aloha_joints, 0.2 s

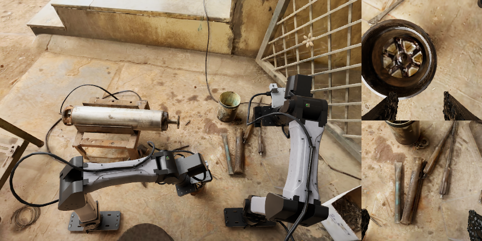R joints -13 76 99 -84 -6 -11, 272 -351 315, 50 1 -87, 0 -100 -1, 94. L joints -76 100 83 -54 -1 1, 100 -71 134, 9 -30 -95, -97 -23 -2, 43. Camera -151 -36 938, 56 -1 -83, -2 -100 -1
[-1.318, 1.748, 1.451, -0.950, -0.015, 0.015, 0.46, -0.222, 1.324, 1.730, -1.468, -0.110, -0.194, 1.00]

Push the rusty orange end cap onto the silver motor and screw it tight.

[-1.326, 1.758, 1.481, -0.954, 0.003, 0.030, 0.45, -0.222, 1.324, 1.730, -1.468, -0.110, -0.194, 1.00]
